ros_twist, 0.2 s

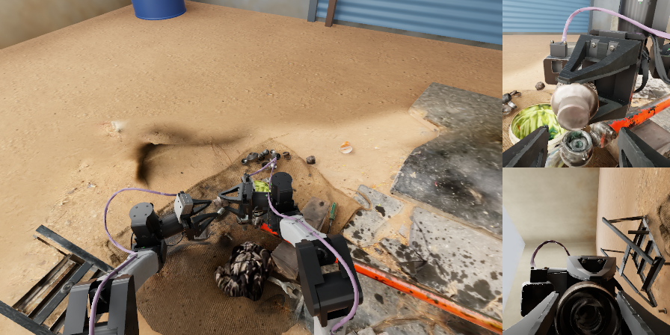R 413 74 297, 3 100 -1, -3 -1 -100, 38. L 382 109 291, 50 -87 -2, -87 -50 5, 46. Camera -44 -39 925, 69 4 -73, 4 -100 -2

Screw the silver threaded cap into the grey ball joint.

right_twist: {linear: {x: 0.000, y: 0.000, z: 0.000}, angular: {x: 0.00, y: 0.00, z: 0.00}}
right_gripper: {position: 0.000}
left_twist: {linear: {x: 0.015, y: -0.024, z: -0.001}, angular: {x: 0.00, y: -0.01, z: -0.01}}
left_gripper: {position: 0.041}
